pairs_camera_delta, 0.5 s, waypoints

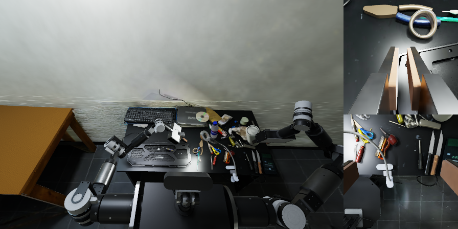R 513 158 876, -2 39 92, 100 2 1, 74. L 108 207 1195, 69 56 45, -17 74 -65, 7. Camera 1129, 2 -64 -77

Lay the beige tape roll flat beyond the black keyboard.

L: position x=+29 y=+23 z=-5 rotation rx=+2.2 ry=+0.2 rz=+5.3 grip=+38
